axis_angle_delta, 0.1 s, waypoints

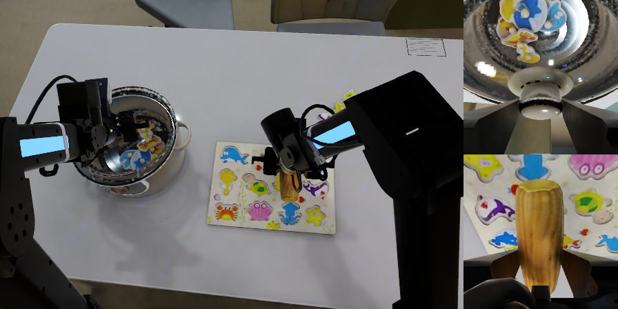R 365 -95 69, 34 -5 -94, 14 99 -1, 47. L 414 281 191, 60 5 -80, -9 100 0, 43. Camera -1 0 850, 46 5 -89, -1 -100 -6

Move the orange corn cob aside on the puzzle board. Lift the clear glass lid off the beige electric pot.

right position: 0.0 0.0 0.0; rotation: 0.56 -0.83 0.02 0.1; gripper: 3.4
left position: 0.0 -0.1 3.0; rotation: -0.25 -0.87 -0.41 0.9; gripper: 2.5
